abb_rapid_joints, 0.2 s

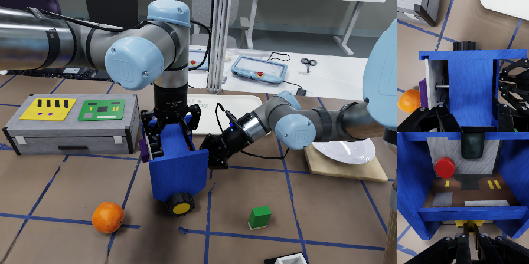R joints 98 -60 107 -121 -37 -111, 478 46 79, -28 77 -57, 94 34 0, 11. L joints -106 -96 -106 -68 91 -34, 454 110 190, 0 1 -100, 33 -94 -1, 61. Camera -30 24 642, 76 3 -65, 7 -100 4
T_ROB_R: MoveAbsJ [98.1,-60.1,106.6,-121.2,-36.8,-110.5], vmax, fine, tool0;
T_ROB_R: g_MoveTo 10.9;
T_ROB_L: MoveAbsJ [-106.0,-95.7,-105.7,-68.2,91.0,-34.3], vmax, fine, tool0;
T_ROB_L: g_MoveTo 61.4;

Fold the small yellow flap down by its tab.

T_ROB_R: MoveAbsJ [95.0,-55.5,105.4,-109.0,-27.3,-124.9], vmax, fine, tool0;
T_ROB_R: g_MoveTo 0.0;
T_ROB_L: MoveAbsJ [-106.0,-95.7,-105.7,-68.3,91.0,-34.3], vmax, fine, tool0;
T_ROB_L: g_MoveTo 21.0;
